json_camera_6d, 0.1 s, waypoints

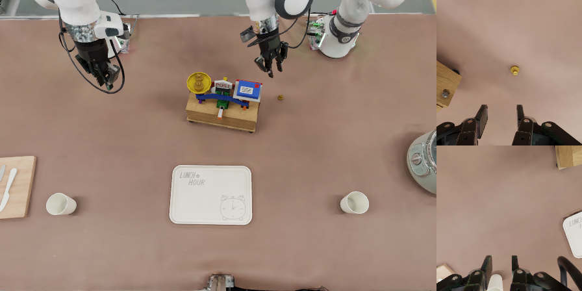R -343 -186 827, -9 55 83, 90 40 -16, 25. L 218 -280 1032, 31 64 70, 80 -57 17, 37. Camera 1050, -2 -33 -94
{"right": {"position": [-0.343, -0.186, 0.827], "rotation": [0.417, -0.737, 0.531, 0.904, 0.396, -0.160], "gripper": 0.025}, "left": {"position": [0.218, -0.280, 1.032], "rotation": [-0.510, -0.510, 0.693, 0.801, -0.575, 0.166], "gripper": 0.037}}

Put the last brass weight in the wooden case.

{"right": {"position": [-0.343, -0.186, 0.827], "rotation": [0.414, -0.738, 0.533, 0.906, 0.393, -0.158], "gripper": 0.026}, "left": {"position": [0.254, -0.249, 1.090], "rotation": [-0.583, -0.435, 0.686, 0.732, -0.648, 0.212], "gripper": 0.037}}
